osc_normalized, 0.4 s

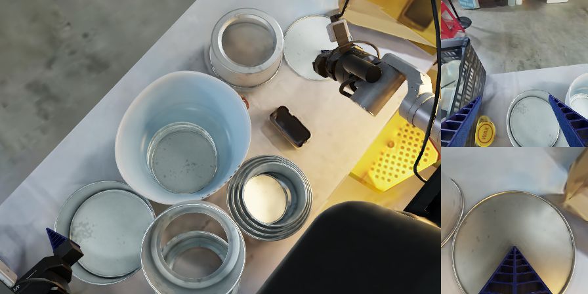R 315 -558 14, 61 -34 -71, -48 -88 0, 0. L 443 219 308, 81 -13 -57, -13 -99 3, 103. Camera 190 3 1087, 15 -18 -97, -76 -65 0

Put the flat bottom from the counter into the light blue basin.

[-0.163, 0.101, 0.000, 0.000, 0.000, 0.000, 1.00, 0.000, 0.000, 0.000, 0.000, 0.000, 0.000, -1.00]
